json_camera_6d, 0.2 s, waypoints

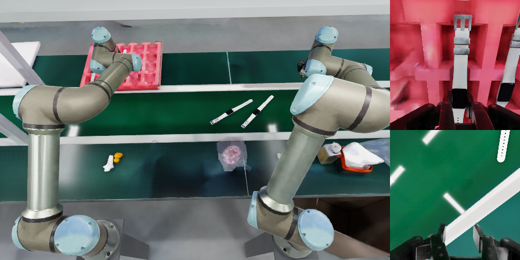R 568 -260 1194, 18 34 92, -73 -58 36, 45. L -420 -363 1339, -1 18 98, -100 4 -2, 23. Camera 1026, -1 -51 -86
{"right": {"position": [0.568, -0.260, 1.194], "rotation": [-0.657, 0.740, -0.145, -0.732, -0.581, 0.355], "gripper": 0.045}, "left": {"position": [-0.420, -0.363, 1.339], "rotation": [0.040, 0.982, -0.183, -0.999, 0.037, -0.021], "gripper": 0.023}}

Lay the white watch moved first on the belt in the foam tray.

{"right": {"position": [0.568, -0.261, 1.194], "rotation": [-0.657, 0.740, -0.145, -0.732, -0.581, 0.356], "gripper": 0.045}, "left": {"position": [-0.420, -0.358, 1.347], "rotation": [0.041, 0.982, -0.182, -0.999, 0.038, -0.021], "gripper": 0.000}}
